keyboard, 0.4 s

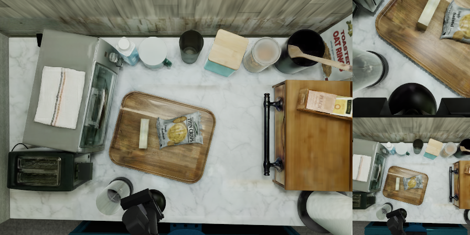R -100 922 -282, -15 90 40, 93 -1 37, 21. Camera 1059, -1 100 4, 100 1 0

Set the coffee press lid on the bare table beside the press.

> d1 f41 s1 e1 x10
